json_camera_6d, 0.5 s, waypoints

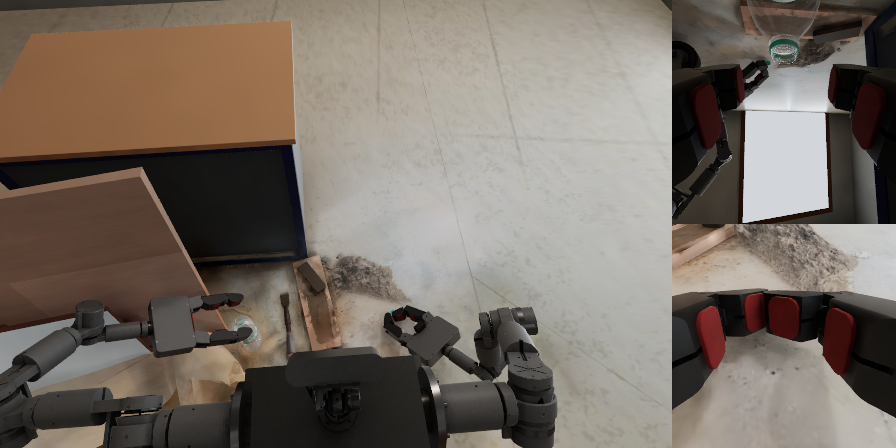R 233 366 1650, -55 -29 78, 77 -55 34, 2. L -320 315 1361, 81 1 59, -33 -82 46, 106. Camera 1619, -1 -53 -85
{"right": {"position": [0.233, 0.366, 1.650], "rotation": [-0.328, -0.786, -0.524, 0.765, -0.547, 0.340], "gripper": 0.002}, "left": {"position": [-0.320, 0.315, 1.361], "rotation": [-0.488, 0.566, 0.665, -0.325, -0.824, 0.463], "gripper": 0.106}}

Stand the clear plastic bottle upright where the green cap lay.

{"right": {"position": [0.234, 0.365, 1.650], "rotation": [-0.328, -0.786, -0.524, 0.766, -0.546, 0.339], "gripper": 0.000}, "left": {"position": [-0.321, 0.315, 1.361], "rotation": [-0.488, 0.566, 0.664, -0.325, -0.824, 0.464], "gripper": 0.106}}
